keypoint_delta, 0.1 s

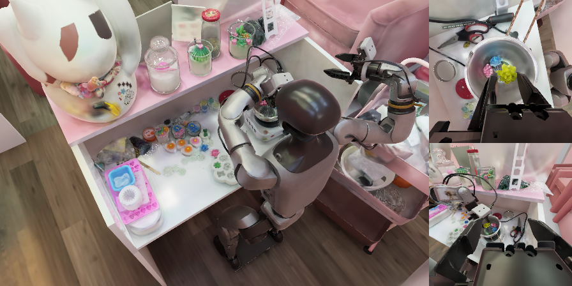R 372 673 719, -78 31 55, 59 5 81, 82. L 211 850 716, 37 91 18, 30 7 -95, 32. Camera 1005, 1 84 54, 100 -1 0

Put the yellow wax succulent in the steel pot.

R500500500500500500500500500 L511510503492496534510500474
